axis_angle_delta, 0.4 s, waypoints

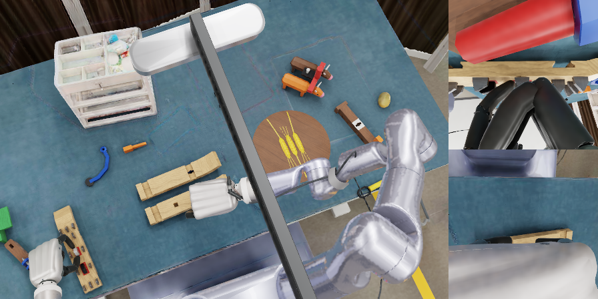R 256 15 110, -3 21 -98, 0 98 21, 32, tips -14 96 115, -32 119 142, -31 74 86, -43 74 67, -58 71 57. L 281 348 32, 15 -70 -70, 99 12 10, 21, tips 19 97 114, 44 111 140, 34 77 77, 47 83 63, 62 81 51. Camera -24 59 1262, 33 -12 -94, -35 -94 0

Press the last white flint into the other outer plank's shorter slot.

right rotation: 0.31 0.28 0.91 0.1; gripper: 3.8; thumb: 0.0 0.0 -0.1; index: 0.0 0.0 0.0; middle: 0.0 0.0 0.0
left position: -0.4 0.8 0.7; rotation: -0.17 0.98 -0.04 0.6; gripper: 2.7; thumb: 0.0 0.0 0.0; index: 0.0 0.0 0.0
